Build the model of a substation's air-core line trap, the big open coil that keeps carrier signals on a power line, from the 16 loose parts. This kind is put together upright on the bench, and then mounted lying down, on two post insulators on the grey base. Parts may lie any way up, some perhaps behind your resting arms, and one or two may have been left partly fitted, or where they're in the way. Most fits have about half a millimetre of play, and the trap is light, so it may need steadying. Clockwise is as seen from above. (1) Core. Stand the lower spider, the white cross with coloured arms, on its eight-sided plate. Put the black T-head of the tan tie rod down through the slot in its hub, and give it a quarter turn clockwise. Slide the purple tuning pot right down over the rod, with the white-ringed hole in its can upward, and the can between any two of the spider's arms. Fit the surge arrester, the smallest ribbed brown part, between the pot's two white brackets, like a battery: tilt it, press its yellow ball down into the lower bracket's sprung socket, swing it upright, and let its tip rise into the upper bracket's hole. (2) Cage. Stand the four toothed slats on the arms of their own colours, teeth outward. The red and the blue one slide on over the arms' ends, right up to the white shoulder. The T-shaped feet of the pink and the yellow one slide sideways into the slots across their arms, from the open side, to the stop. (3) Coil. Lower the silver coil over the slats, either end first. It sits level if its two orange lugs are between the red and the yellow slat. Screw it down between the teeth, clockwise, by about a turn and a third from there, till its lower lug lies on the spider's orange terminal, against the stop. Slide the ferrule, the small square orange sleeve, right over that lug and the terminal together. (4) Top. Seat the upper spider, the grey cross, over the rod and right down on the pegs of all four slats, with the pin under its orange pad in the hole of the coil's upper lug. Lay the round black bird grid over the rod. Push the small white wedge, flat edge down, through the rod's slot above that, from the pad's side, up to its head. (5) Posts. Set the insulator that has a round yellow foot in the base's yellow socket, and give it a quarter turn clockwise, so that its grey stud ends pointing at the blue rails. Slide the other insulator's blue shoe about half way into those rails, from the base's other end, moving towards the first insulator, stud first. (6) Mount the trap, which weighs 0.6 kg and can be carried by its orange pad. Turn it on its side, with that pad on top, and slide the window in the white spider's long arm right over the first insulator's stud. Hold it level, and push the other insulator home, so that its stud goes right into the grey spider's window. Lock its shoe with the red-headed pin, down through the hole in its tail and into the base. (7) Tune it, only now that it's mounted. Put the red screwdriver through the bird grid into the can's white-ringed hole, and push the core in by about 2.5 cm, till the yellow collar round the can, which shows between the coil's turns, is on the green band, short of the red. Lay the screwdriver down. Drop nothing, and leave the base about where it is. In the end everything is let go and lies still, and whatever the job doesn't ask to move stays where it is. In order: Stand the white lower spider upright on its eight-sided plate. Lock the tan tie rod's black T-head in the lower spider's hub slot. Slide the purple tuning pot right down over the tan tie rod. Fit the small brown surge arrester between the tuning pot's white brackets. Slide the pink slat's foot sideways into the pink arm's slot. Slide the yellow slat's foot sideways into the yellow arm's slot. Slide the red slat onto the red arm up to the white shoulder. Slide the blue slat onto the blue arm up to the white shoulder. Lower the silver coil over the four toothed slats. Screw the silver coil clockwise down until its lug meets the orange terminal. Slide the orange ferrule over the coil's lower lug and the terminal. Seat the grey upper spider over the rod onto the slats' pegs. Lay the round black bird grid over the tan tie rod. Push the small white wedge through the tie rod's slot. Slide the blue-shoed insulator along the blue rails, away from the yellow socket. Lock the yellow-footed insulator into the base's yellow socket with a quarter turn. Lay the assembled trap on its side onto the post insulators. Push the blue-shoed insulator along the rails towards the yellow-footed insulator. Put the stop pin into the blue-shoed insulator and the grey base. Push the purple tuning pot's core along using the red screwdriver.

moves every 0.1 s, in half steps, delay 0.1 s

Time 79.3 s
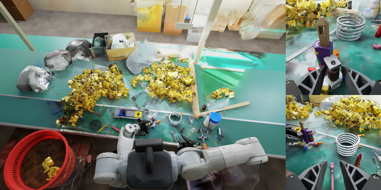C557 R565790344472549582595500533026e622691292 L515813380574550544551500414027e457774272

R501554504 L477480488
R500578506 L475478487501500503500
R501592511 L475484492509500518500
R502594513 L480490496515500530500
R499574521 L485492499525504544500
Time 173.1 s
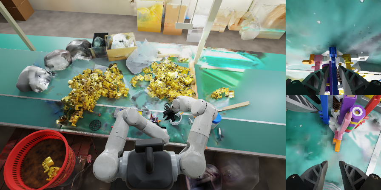C557 R546810389467594493463493592023e580689346 L519809373482581556403494479017e471707346

R610432469525462449500 L500428500431484485500
R594446472518468458500e503424461 L488434511434474476500
R580460474511474468500e507448467 L482444511437466468500
R558492484506486481500 L466462512445460463500
R539518490503492491500 L459476509451456458500e403520488
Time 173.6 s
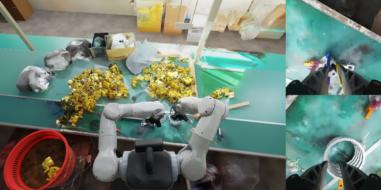C557 R570797383503600507436496577023e581668337 L516793372497600498407496463017e447703348

R522528491 L454492506455450457500e400526479
R511526493 L455498508463446458500
R504514499 L456508504468442458500
R503506499 L460512501472438457500
L467524497477438461500
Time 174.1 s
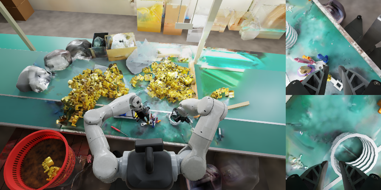C557 R574802382505600508434497575023e581670338 L504792374544586474437509423017e421712340

L472530495481436462500
L482538492484434465500
L487542494486432466500
L495542490489432469500
L498544489493430472500
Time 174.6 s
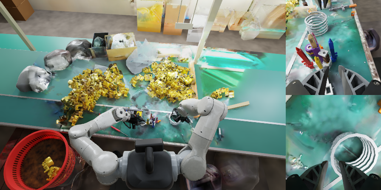C557 R574802382505600508434497575023e581670338 L499801376578562504499509400017e401724321

L503540486493438477500
L503540486494444479500
L503530492499456485500
L501528490497466491500
L499518496498476493500
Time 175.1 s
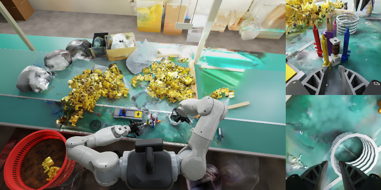C557 R574802382505600508434497575023e581670338 L498810375576549544549502413017e396733309

L504512495497486495500
L503506499499492497500
hold
hold
hold
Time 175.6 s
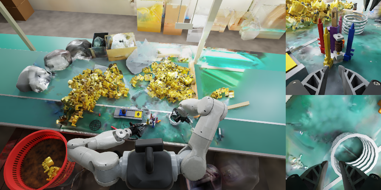C557 R574802382505600508434498575023e581670339 L498812374572547550557500418017e397736307

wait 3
R499512502
R499524502
R501538504
R501548504
R501542503
R501532503
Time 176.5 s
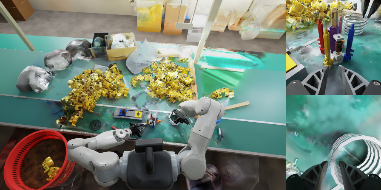C557 R575810383505600508434498575023e580676342 L498812374572547550557500418017e397736307

R500520506
R499514504
R499506504
hold
R501498504
